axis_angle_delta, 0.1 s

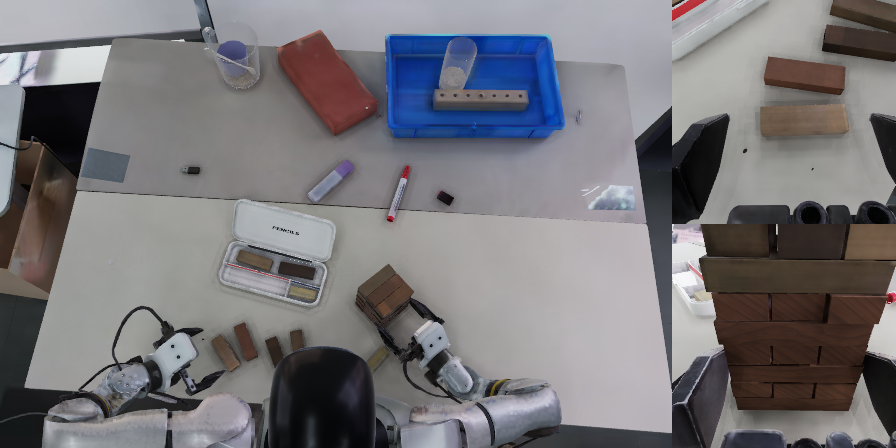R 227 -115 35, 75 64 -15, 65 -76 -1, 70. L 148 216 58, 44 -64 -63, -83 -56 0, 80. Camera -16 -16 1086, 37 1 -93, 1 -100 0

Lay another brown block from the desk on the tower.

right position: 0.0 0.0 0.0; rotation: -0.97 0.22 0.13 0.1; gripper: 5.7
left position: -0.6 -0.2 -0.2; rotation: -0.51 0.81 0.30 1.4; gripper: 8.1
